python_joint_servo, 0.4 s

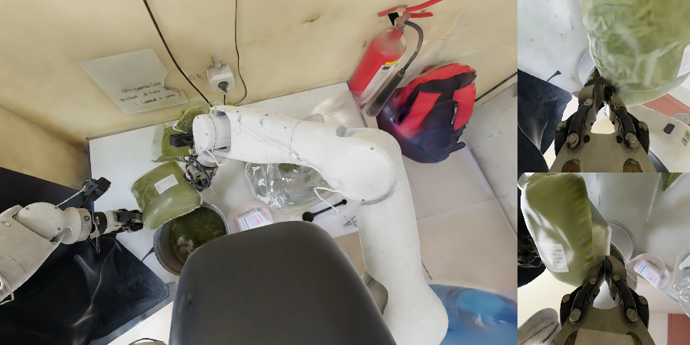R joints -143 92 138 -74 92 18 50, 389 122 215, -19 48 -85, 18 -84 -52, 0. L joints 107 67 -70 -112 -89 -30 -45, 331 289 215, 4 -51 -86, 14 -85 51, 0. Camera 175 -18 951, 27 -7 -96, -25 -97 0
right.servo_j([-2.488, 1.608, 2.403, -1.283, 1.609, 0.322, 0.878])
right.gripper.move(0.000)
left.servo_j([1.875, 1.164, -1.225, -1.959, -1.553, -0.517, -0.778])
left.gripper.move(0.000)

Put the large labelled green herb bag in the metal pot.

right.servo_j([-2.405, 1.487, 2.493, -1.595, 1.717, 0.430, 0.821])
left.servo_j([1.709, 1.191, -1.136, -2.197, -1.567, -0.515, -0.852])
